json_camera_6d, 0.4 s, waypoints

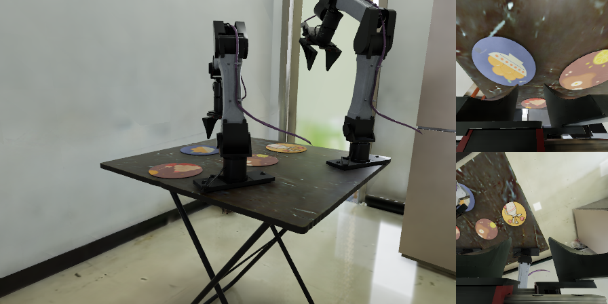R 346 -328 1266, -24 73 64, 90 -9 44, 87. L -42 -57 1208, -1 96 27, 87 14 -47, 57. Camera 289, 1 -97 -23
{"right": {"position": [0.346, -0.328, 1.266], "rotation": [-0.375, -0.675, 0.636, 0.896, -0.086, 0.436], "gripper": 0.087}, "left": {"position": [-0.042, -0.057, 1.208], "rotation": [0.487, -0.228, 0.843, 0.873, 0.140, -0.467], "gripper": 0.057}}

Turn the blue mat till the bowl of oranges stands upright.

{"right": {"position": [0.346, -0.328, 1.266], "rotation": [-0.375, -0.675, 0.636, 0.896, -0.086, 0.436], "gripper": 0.087}, "left": {"position": [-0.042, -0.042, 1.217], "rotation": [0.583, -0.167, 0.795, 0.811, 0.176, -0.558], "gripper": 0.056}}
